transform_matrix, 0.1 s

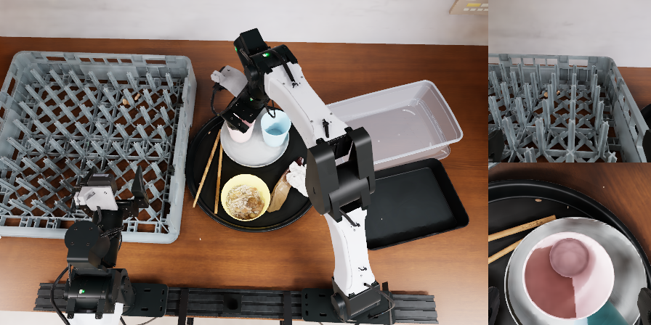R 433 -7 128, 15 28 -95, 86 -51 -1, 94. L 242 254 187, 100 3 -8, 4 -100 1, 94. Camera -47 -32 912, 40 2 -92, 3 -100 -1
right matrix: 0.487 0.860 0.152 0.433 0.813 -0.510 0.280 -0.007 0.319 -0.012 -0.948 0.128; gripper: 0.094
left matrix: 0.082 0.035 0.996 0.242 0.016 -0.999 0.034 0.254 0.997 0.013 -0.082 0.187; gripper: 0.094

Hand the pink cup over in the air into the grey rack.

right matrix: 0.481 0.863 0.155 0.434 0.815 -0.506 0.282 -0.004 0.322 -0.010 -0.947 0.125
left matrix: 0.081 0.035 0.996 0.242 0.016 -0.999 0.034 0.254 0.997 0.013 -0.082 0.187
